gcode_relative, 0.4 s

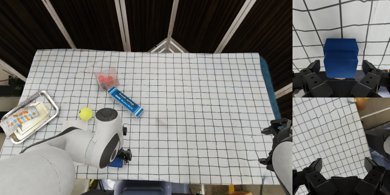R 301 -382 307, 0 0 -100, -95 31 0, 85. L 242 126 45, -41 2 -91, -5 -100 0, 85. Camera 237 -11 849, 37 1 -93, 4 -100 0

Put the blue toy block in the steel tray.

T2 G91 G1 X0.2 Y0.0 Z0.3 A0.0 B0.0 C0.0 S84.7
